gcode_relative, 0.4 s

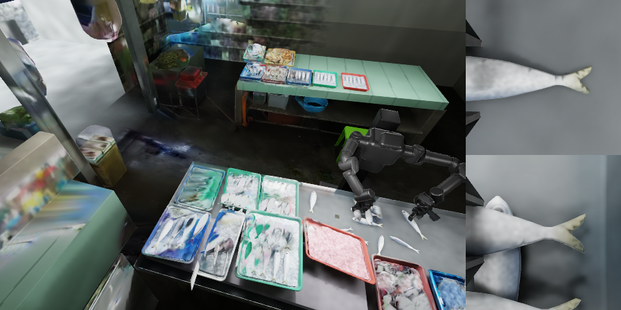R 384 -42 40, -15 -2 -99, -13 99 0, 55. L 302 381 54, 13 9 -99, 56 -83 0, 69. Camera 1717 -632 1717, -66 -26 -71, -37 93 0

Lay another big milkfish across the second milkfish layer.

T1 G91 G1 X0.0 Y0.1 Z-0.6 A0.1 B0.0 C0.0 S70.2
T2 G91 G1 X0.0 Y0.0 Z0.0 A0.0 B0.0 C0.0 S70.2
